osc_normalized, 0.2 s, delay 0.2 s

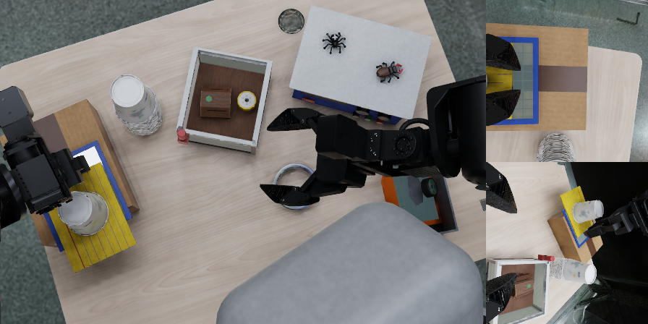R 310 -34 212, 32 69 -64, 91 -42 0, 81. L 404 275 101, 20 3 -98, 12 -99 0, 26. Camera 157 50 1233, 15 -5 -99, -31 -95 0

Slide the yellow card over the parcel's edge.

[0.000, 0.000, 0.000, 0.000, 0.000, 0.000, -0.77, -0.031, -0.006, 0.006, 0.000, 0.000, 0.000, 0.46]
